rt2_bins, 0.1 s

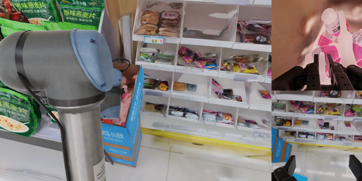R 369 -332 576, 49 2 -87, 2 -100 -1, 88. L 558 255 30, 25 24 -94, 38 -92 -13, 16. Camera 69 3 900, 52 12 -84, 13 -99 -6

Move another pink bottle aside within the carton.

0 128 128 128 128 128 128 0 128 128 128 128 128 128 255
